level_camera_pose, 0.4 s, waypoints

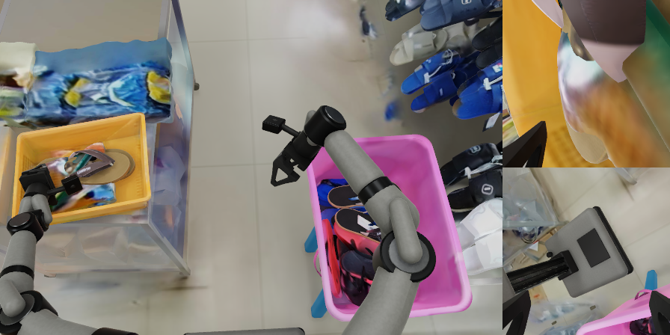R 70 944 445, -48 84 -26, 43 48 76, 89. L -587 1106 515, -20 55 81, 12 83 -54, 54. Camera 1921, -1 90 44, 100 1 0
R517736361452584474543548576089 L353776379480555581512583446054

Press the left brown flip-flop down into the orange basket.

R518737361453584474543548576090 L355768372480555581513583446055
